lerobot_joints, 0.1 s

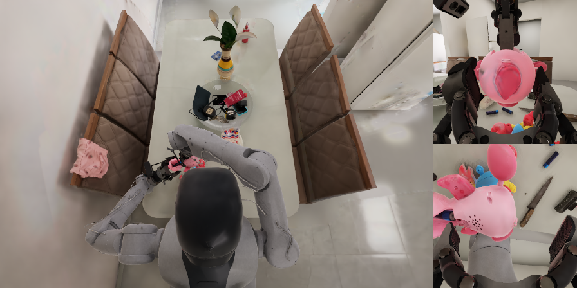R joints 47 -105 -35 -69 63 43 70, 380 86 254, 3 -7 -100, 33 -94 7, 120. L joints 81 -40 -56 -89 70 -40 69, 347 179 226, 31 -80 52, -93 -36 0, 68. Camera 44 -36 1237, 38 1 -93, 0 -100 -1
{"right_j1.pos": 46.5, "right_j2.pos": -104.7, "right_j3.pos": -34.7, "right_j4.pos": -68.5, "right_j5.pos": 63.1, "right_j6.pos": 43.3, "right_j7.pos": 69.8, "right_grip.pos": 100, "left_j1.pos": 80.6, "left_j2.pos": -39.5, "left_j3.pos": -55.6, "left_j4.pos": -89.0, "left_j5.pos": 69.6, "left_j6.pos": -39.7, "left_j7.pos": 68.7, "left_grip.pos": 56}

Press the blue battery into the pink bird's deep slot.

{"right_j1.pos": 46.1, "right_j2.pos": -105.0, "right_j3.pos": -34.7, "right_j4.pos": -68.4, "right_j5.pos": 63.2, "right_j6.pos": 43.6, "right_j7.pos": 69.4, "right_grip.pos": 100, "left_j1.pos": 80.6, "left_j2.pos": -39.5, "left_j3.pos": -55.6, "left_j4.pos": -89.0, "left_j5.pos": 69.6, "left_j6.pos": -39.7, "left_j7.pos": 68.7, "left_grip.pos": 22}
